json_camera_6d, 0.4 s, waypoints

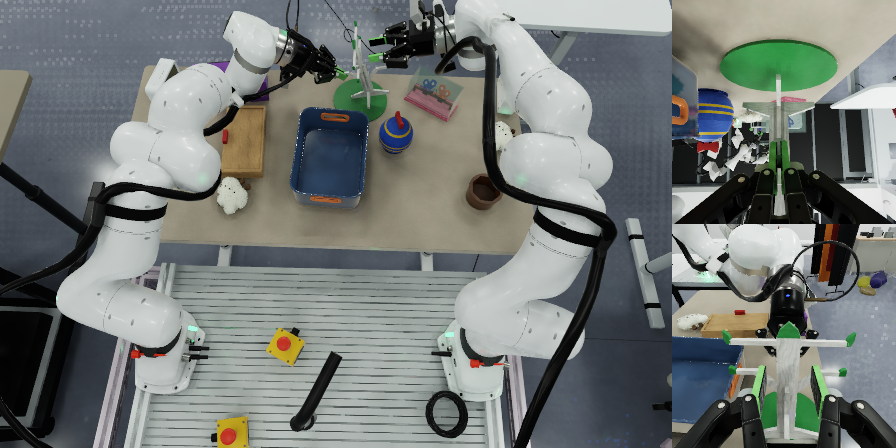R 100 -472 1211, -96 6 28, 5 -93 38, 51. L 19 -437 1304, 85 25 46, 5 -92 39, 7. Camera 1149, 2 -39 -92
{"right": {"position": [0.100, -0.472, 1.211], "rotation": [-0.278, -0.373, -0.885, 0.048, -0.926, 0.375], "gripper": 0.051}, "left": {"position": [0.019, -0.437, 1.304], "rotation": [-0.522, 0.313, 0.793, 0.051, -0.917, 0.395], "gripper": 0.007}}

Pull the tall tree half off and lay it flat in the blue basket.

{"right": {"position": [0.058, -0.468, 1.226], "rotation": [-0.267, -0.386, -0.883, 0.057, -0.921, 0.386], "gripper": 0.051}, "left": {"position": [0.018, -0.437, 1.305], "rotation": [-0.521, 0.311, 0.795, 0.051, -0.918, 0.393], "gripper": 0.000}}
